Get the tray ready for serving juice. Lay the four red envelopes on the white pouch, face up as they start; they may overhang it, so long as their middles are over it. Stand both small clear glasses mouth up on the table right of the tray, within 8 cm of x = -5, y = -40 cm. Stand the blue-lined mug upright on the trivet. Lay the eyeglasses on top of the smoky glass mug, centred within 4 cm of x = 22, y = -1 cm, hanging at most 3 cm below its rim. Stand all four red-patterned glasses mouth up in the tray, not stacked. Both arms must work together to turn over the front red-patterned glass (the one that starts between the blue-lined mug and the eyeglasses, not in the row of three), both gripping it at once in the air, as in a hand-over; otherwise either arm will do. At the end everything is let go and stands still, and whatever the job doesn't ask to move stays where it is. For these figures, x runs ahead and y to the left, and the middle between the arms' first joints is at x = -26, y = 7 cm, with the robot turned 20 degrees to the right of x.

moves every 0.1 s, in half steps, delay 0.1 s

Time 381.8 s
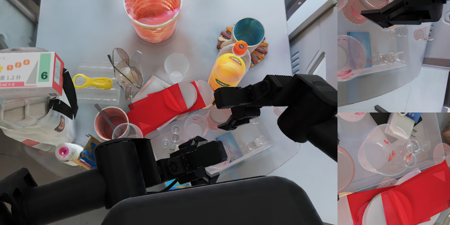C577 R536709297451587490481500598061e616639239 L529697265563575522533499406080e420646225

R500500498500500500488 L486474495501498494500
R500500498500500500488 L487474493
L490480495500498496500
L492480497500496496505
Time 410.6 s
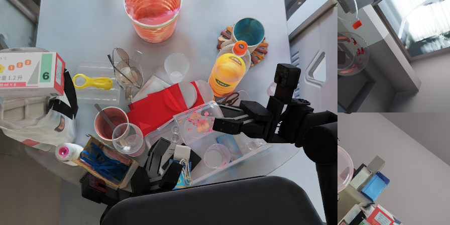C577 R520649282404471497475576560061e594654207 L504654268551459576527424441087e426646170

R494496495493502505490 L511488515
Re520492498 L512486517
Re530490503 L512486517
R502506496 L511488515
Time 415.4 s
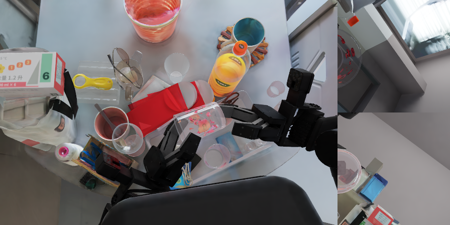C577 R529651282405470498475576560078e605648207 L512649278554462575529425441068e430650176

R531504507509498487500 L513502511500506516490
R529502507509498487500 L511502511500506516490
R520502504505500492500 L505498507503504510490
R518500504507498491500 L507500509503506512490
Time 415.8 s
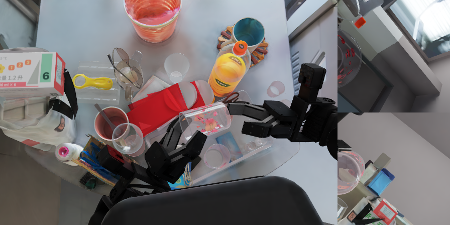C577 R534652283403477496480575563078e610646209 L515650280561468572534428439067e427650179

R524500506511496485500 L515502511500508516490
R529498511514498483500 L515500513502508518490
R525498508511498485500 L513500511502506516490
R526500506511496485500 L513502511502506518490
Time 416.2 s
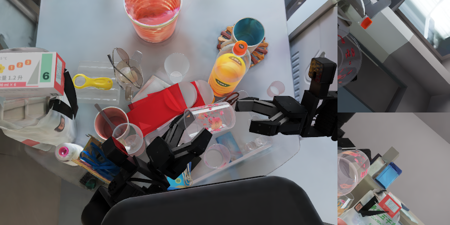C577 R539653284401487493486572568078e614643210 L518651281568475569539432437068e424649182

R528500507514496483500 L515502511502508518490
R527498509514498483500 L517500512502508518490
R524498506511498485500 L515498511502508516490
R526500506511496485500 L515498509502508518490
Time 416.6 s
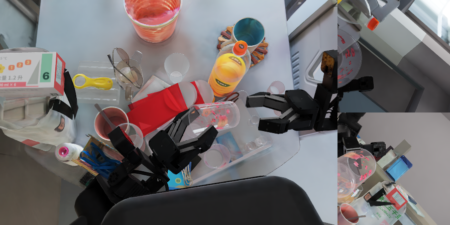C577 R544653286400499491492567574078e619639212 L521652283574484565544438435068e421649187

R527500509512496483500 L515502511502508520490e492500523
R529500509512498483500 L517500512504508518490e496502524
R526498506511498485500 L513498515502506516490
R524500506511496485500 L515496513502508516490
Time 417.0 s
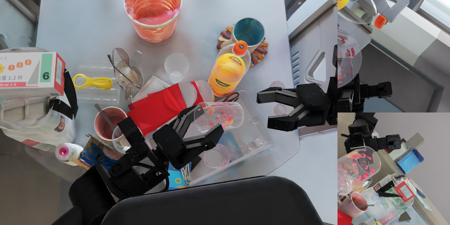C577 R549653288401511489498561579078e624635214 L525654285579495561548445432068e419649192

R526500506512496483500 L515498511502508518490
R529498509514496483500 L517502514502508518490
R526498506511496485500 L515500511502508516490
R524500506511498485500 L517502514502508516490
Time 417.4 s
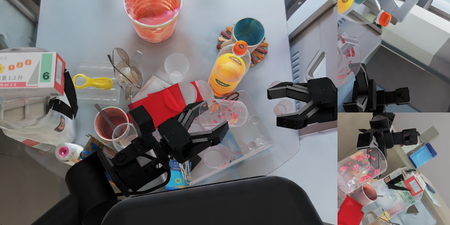C577 R555654289403523488503554584078e627631215 L528655286583505556551452429068e417648199

R526500506512498483500 L521504512502508516490
R529500507512496483500 L523506514502508518490
R526498506511496485500 L519504514502506516490
R524500506511496485500 L519504514503506514490
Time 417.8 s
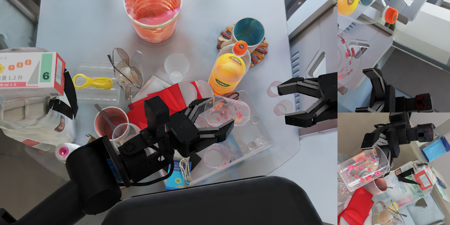C577 R560654291407535489507547588078e631627216 L531658288584516551553459426067e418649206

R524500506511496485500 L521510512502508516490
R525500508511498485500 L523514514502508516490
R526498506511498485500 L520512518502508516490
R526498506511496485500 L521514516500508518490
